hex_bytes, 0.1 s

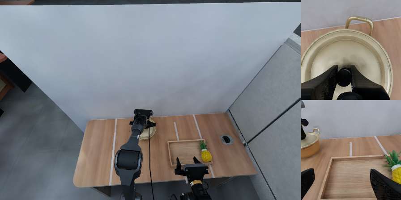R 191 811 258, -10 38 92, 99 9 7, 92. L -52 845 494, 3 92 39, 100 0 -8, 22. Camera 936, -1 76 65, 100 1 0

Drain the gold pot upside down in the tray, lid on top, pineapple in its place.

800800800800800800000800800800800800800E7B
